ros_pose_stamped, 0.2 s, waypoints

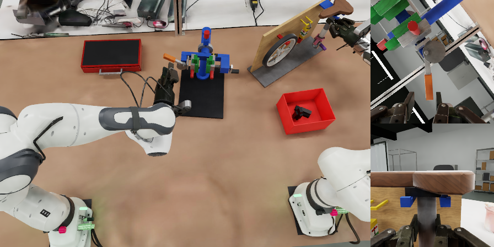R 798 -728 244, 85 52 -2, 53 -85 2, 28. L 481 59 363, 99 -13 -1, 7 59 -81, 36. Camera -164 24 1267, 41 -2 -91, -6 -100 -1
right_pose: {position: {x: 0.7977, y: -0.7279, z: 0.2436}, orientation: {x: -0.686, y: -0.201, z: -0.675, w: 0.185}}
right_gripper: {position: 0.0283}
left_pose: {position: {x: 0.4807, y: 0.0595, z: 0.3627}, orientation: {x: -0.279, y: 0.652, z: -0.359, w: 0.606}}
left_gripper: {position: 0.0364}

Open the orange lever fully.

right_pose: {position: {x: 0.7985, y: -0.7286, z: 0.2452}, orientation: {x: -0.685, y: -0.202, z: -0.676, w: 0.183}}
right_gripper: {position: 0.0000}
left_gripper: {position: 0.0361}
